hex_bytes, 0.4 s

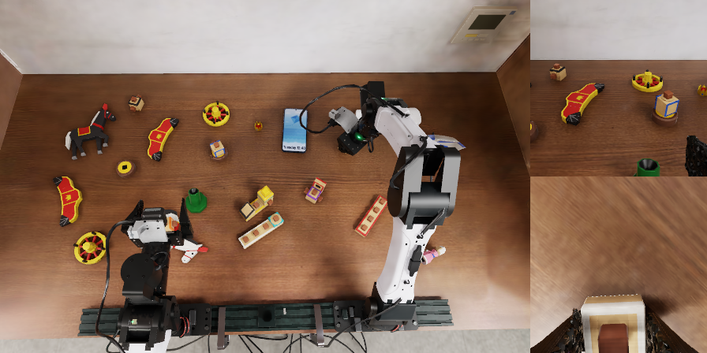R 257 844 465, -14 98 17, 73 -1 69, 32. L -226 695 226, -5 13 99, 100 3 5, 94. Camera 860, 1 92 39, 100 -1 0

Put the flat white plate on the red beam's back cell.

83C80B6B47B7849832FFF800800800800800800000
